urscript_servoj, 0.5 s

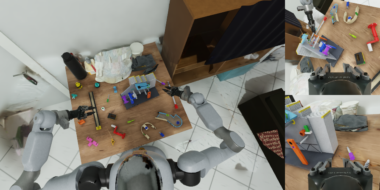R joints -36 31 -20 84 60 -16 -28, 580 -230 70, 58 64 -50, 65 -73 -20, 30. L joints 118 -17 -85 -113 -17 -30 66, 381 288 255, 32 -67 -67, -64 37 -67, 35. Camera 78 -21 1264, 36 -2 -93, -8 -100 -1
servoj([-0.6205, 0.5410, -0.3521, 1.4590, 1.0391, -0.2817, -0.4916]) # right
rq_move(180) # right
servoj([2.0565, -0.3004, -1.4860, -1.9803, -0.2961, -0.5180, 1.1587]) # left
rq_move(168) # left

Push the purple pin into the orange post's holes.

servoj([-0.5470, 0.5767, -0.3951, 1.3560, 0.8851, -0.2156, -0.5484]) # right
rq_move(177) # right
rq_move(167) # left
